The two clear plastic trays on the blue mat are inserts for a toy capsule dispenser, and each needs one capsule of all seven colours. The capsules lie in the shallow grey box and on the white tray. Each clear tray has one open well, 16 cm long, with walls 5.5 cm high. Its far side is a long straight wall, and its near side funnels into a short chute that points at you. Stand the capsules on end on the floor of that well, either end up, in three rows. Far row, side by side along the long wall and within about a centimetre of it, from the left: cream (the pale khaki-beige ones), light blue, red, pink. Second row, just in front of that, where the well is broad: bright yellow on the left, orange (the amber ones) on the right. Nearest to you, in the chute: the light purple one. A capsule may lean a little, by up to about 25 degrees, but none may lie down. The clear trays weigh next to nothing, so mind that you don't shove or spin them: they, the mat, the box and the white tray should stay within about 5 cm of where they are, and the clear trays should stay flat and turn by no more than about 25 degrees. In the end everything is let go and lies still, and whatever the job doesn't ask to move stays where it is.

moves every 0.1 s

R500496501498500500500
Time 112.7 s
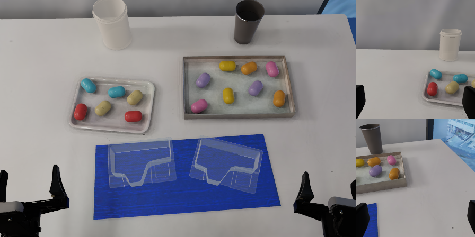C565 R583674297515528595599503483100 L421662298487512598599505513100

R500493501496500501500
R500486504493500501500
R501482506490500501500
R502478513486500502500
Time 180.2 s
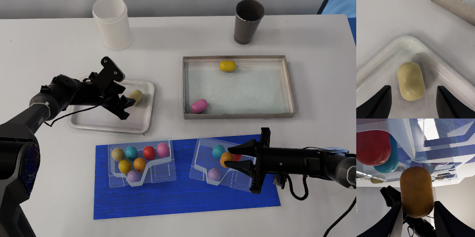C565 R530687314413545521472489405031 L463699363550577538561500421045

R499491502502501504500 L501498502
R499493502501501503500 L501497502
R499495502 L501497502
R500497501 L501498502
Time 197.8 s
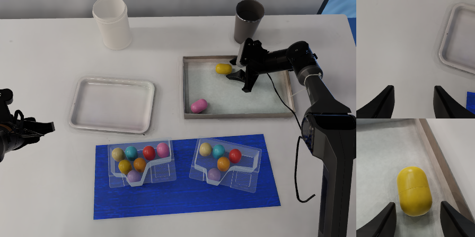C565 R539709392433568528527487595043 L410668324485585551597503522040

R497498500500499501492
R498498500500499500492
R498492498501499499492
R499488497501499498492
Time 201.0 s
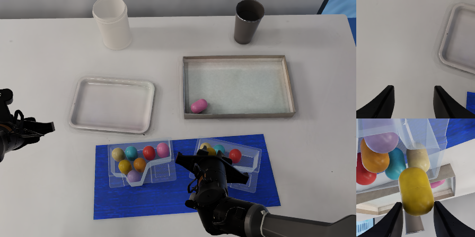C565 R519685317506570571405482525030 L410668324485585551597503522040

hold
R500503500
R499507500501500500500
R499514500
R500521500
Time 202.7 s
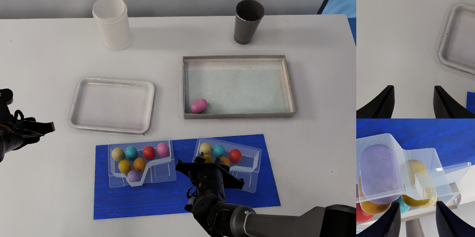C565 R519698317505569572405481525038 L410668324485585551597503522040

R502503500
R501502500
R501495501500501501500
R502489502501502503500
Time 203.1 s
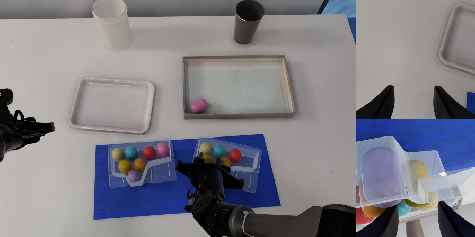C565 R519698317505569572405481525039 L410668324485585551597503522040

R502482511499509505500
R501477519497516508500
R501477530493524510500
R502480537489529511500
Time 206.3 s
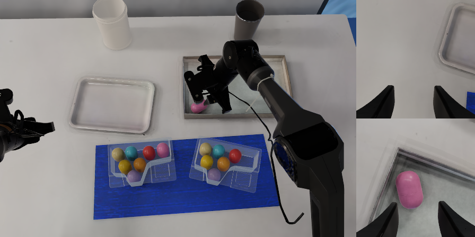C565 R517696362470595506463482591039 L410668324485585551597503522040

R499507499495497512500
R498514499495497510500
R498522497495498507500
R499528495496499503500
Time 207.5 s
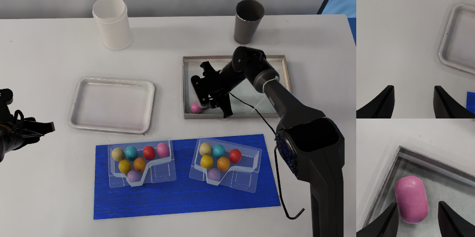C565 R516705362459591502463481591039 L410668324485585551597503522040

R500512496
R500512497
R500512497
R500510497498500499495
R500506497499499499495
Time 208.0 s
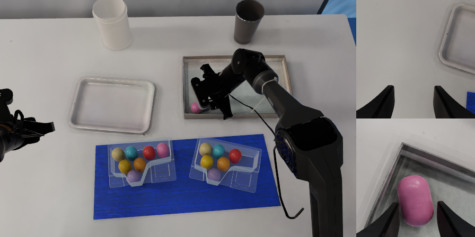C565 R516708361459591500463483591036 L410668324485585551597503522040

R499502499499499499492
R499500499500499500492
R499495500501500500492
R499490501502501500495
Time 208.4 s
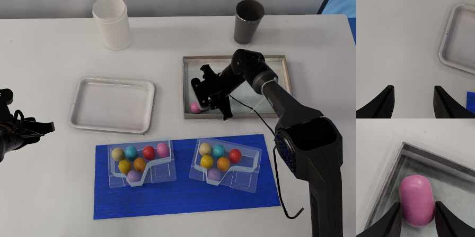C565 R516708361459591500463483591033 L410668324485585551597503522040

R500482502502508499495
R501473504503515499506
R501470508503526499500
R501472511503533499500
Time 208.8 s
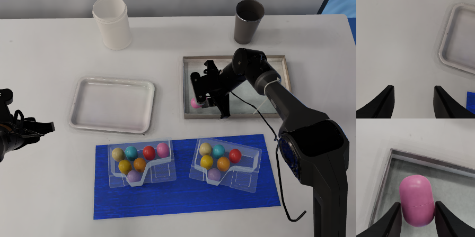C565 R516702362461592509480482596033 L410668324485585551597503522040

R501483512501537500500
R502492512500537501500
R502499511499532501500
R503502510500528501500
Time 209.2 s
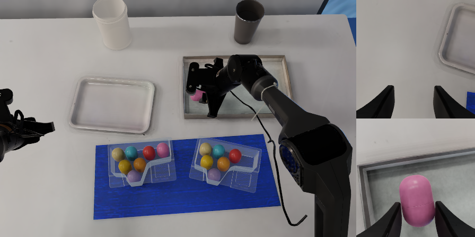C565 R517702365467592521518484597033 L410668324485585551597503522040

R502500508500521501500
R502499506501515501500
R501496505501508501500
R501495504502504500500
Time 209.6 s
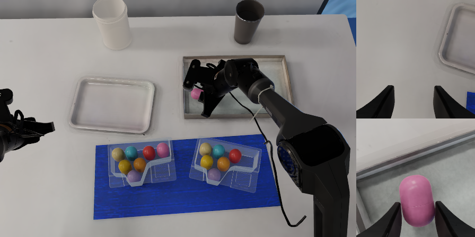C565 R517703366470592525533485593033 L410668324485585551597503522040

R501494503
R500494503
R500495502
R500495502
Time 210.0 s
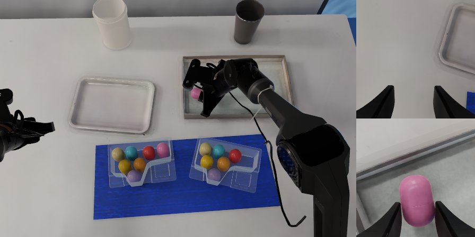C565 R517703367471592526534485593033 L410668324485585551597503522040

R500495501
R500495501
R500496501
R500498501
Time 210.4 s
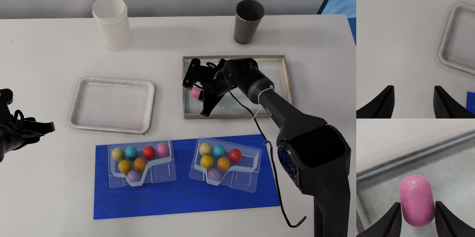C565 R517702367471592527534483593033 L410668324485585551597503522040

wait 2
R501501500
R501503500
R501506500
R501509499
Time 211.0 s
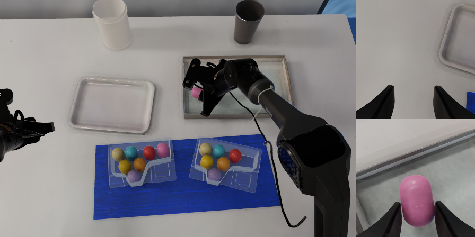C565 R517703367471592528534483592033 L410668324485585551597503522040

R501512499
R501514499
R500514500
R499515499
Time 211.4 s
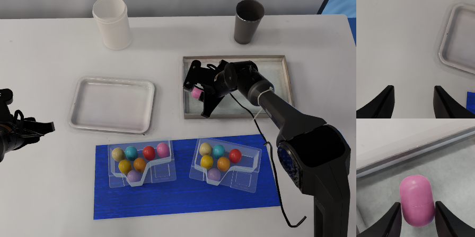C565 R517704368471591529534481592033 L410668324485585551597503522040

R499514498
R499513497
R500511498
R499509498
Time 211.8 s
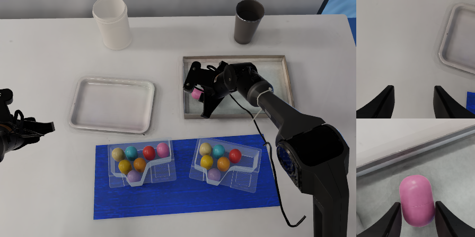C565 R517705368471591529534481592033 L410668324485585551597503522040

R499509498
R499508498
R499508498498500501514
R499506498498500501513
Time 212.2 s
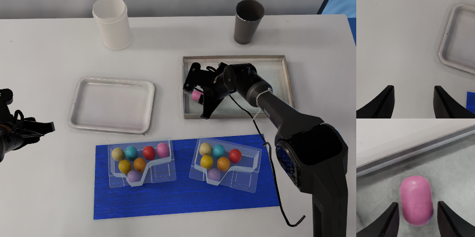C565 R517707367471591528534483592041 L410668324485585551597503522040

R500504499499500501507
R500502499
R500495499
R500489499501500501500
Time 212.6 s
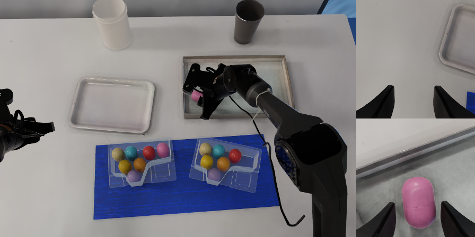C565 R517707367470591528534483593045 L410668324485585551597503522040

R502482499500496506500
R503474499498493510500
R505473500495487518500
R506475501494484523500
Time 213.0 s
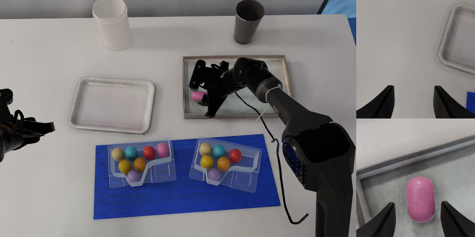C565 R517703366457588520527491596045 L410668324485585551597503522040

R505480502496484525500
R503489500497485525500
R502493499498489520500
R501494499500491516500
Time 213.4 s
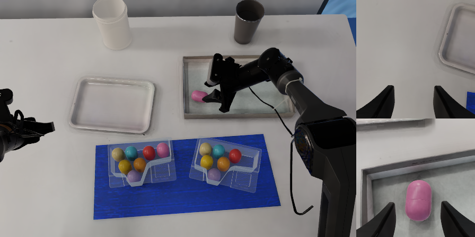C565 R519700367436576511516500599045 L410668324485585551597503522040

R500493500501495509500
R500493500501497505500
R500493501500498503500
R501494500
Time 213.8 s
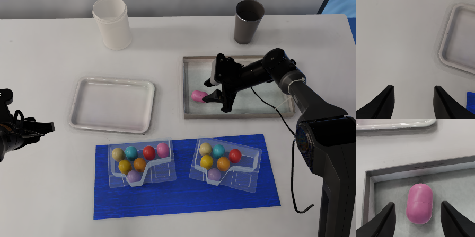C565 R518700367431572509513500599045 L410668324485585551597503522040

R501495500
R502495501
R502496501
R501497501
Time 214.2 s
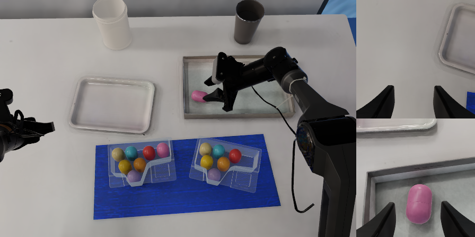C565 R519699367430571508512501599045 L410668324485585551597503522040

hold
hold
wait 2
R500501499500501498500
R500501499500502496500
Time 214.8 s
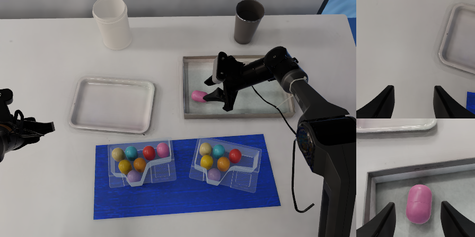C565 R519699367429570508512501599045 L410668324485585551597503522039

R500504499499504494500
R501506499499504492500
R501509498499504493500
R500511498500502494500
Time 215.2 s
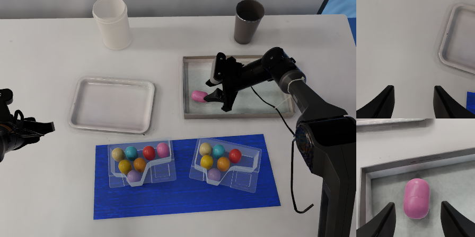C565 R520701368433574509516502599045 L410668324485585551597503522039

R500514498501501496500
R500517499501501497500
R500519498
R499519498
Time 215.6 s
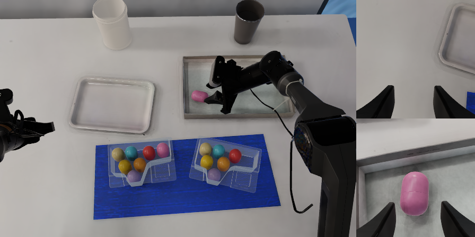C565 R520705368436576511517500598045 L410668324485585551597503522039

R498516497
R498513498
R497509497
R497506497
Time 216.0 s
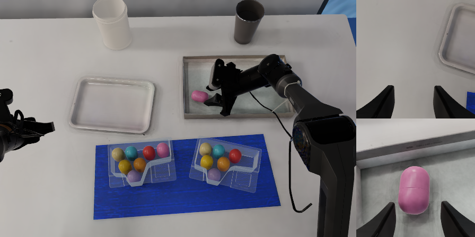C565 R520708368436576511517500598045 L410668324485585551597503522039

R497505497
R498504497
R498504497
R498504497
R498503498500500499495
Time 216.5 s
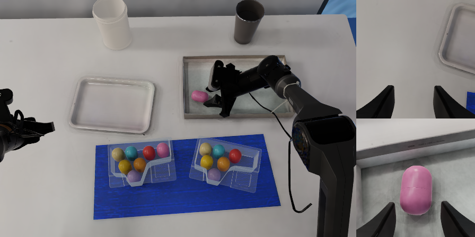C565 R520709367436576511517500598044 L410668324485585551597503522039

R498501499500500500495
R499500500500500500492
R500500500500500500492
R501495499501499499492
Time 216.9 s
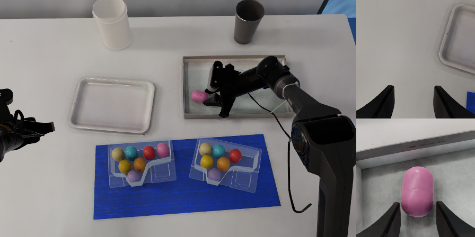C565 R520709367436576511517500598033 L410668324485585551597503522039

R501490499502499499492
R504480493504496494492
R508471487506493489492
R514461476510488479495
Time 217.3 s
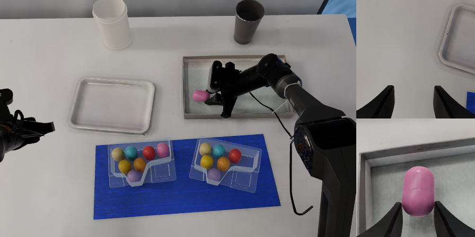C565 R521703365441580511512495599031 L410668324485585551597503522039

R519457466512485472495
R525461456513481462506
R530466450514479456500
R533473448516477452500
